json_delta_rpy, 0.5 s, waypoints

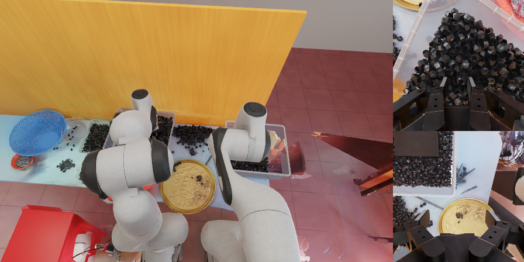R 327 -150 322, 0 2 -100, -100 -1 0, 85. L 496 265 154, 0 0 -100, -46 89 0, 30. Camera -84 -3 1178, 52 3 -86, 7 -100 1

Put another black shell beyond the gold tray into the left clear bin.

{"left": {"position": {"x": -10.3, "y": -102.3, "z": 59.6}, "rotation": {"roll": 6.8, "pitch": -12.3, "yaw": 30.3}}}
